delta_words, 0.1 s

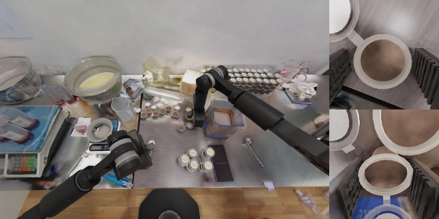R 180 603 301, 15 99 -1, 8 0 100, 38. L -81 604 125, 15 99 8, 43 0 -90, 56. Camera 631, 1 85 52, 100 -1 0

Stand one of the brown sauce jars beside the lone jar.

R right 2 up 11 away 1 tipaway 0 close 11 L left 1 up 6 away 2 tipnear 6 cw 1 tipright 1 open 24
